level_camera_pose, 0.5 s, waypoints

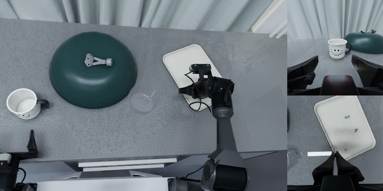R 327 753 369, 3 93 36, 100 -6 7, 4. L -304 778 176, -8 12 99, 100 2 7, 100. Camera 847, 15 90 40, 99 -16 0
R582688342503593536600494507004 L424695294492512599600502507100

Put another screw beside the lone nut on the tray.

R596690348509592539598497483000
